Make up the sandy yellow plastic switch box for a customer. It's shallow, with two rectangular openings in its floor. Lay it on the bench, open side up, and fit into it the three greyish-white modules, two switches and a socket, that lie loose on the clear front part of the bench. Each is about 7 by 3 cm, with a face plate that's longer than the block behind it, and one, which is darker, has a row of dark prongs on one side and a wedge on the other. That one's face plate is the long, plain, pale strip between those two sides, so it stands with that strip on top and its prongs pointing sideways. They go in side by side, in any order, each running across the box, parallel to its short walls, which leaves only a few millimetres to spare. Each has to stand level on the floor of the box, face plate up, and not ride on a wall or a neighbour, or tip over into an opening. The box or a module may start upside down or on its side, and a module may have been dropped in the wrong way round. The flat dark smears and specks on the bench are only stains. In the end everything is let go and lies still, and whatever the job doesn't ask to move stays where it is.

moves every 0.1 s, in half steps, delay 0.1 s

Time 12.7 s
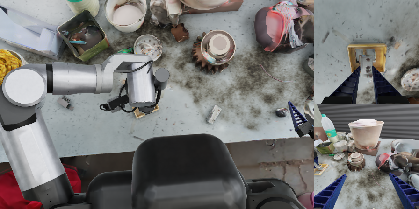C581 R603694290455527585589502546104e610646173 L488744292492600499462498593031e433647279

L498512500
L500512500
L500510500
L500510500
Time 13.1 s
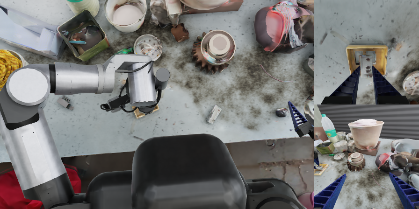C581 R603694290455527585589502546104e610646173 L488747292492600498462499593031e434648279

L500508502
L500508502
L500508502
L500508500
